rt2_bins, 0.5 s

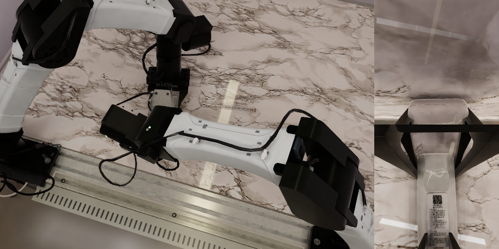R 150 73 39, 51 9 -85, 22 -97 3, 22. L 232 92 14, -44 -11 -89, 23 -97 0, 51. Camera -101 -39 701, 39 9 -92, 28 -96 2

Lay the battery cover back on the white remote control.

0 128 127 128 126 128 129 136 128 128 128 128 128 128 174
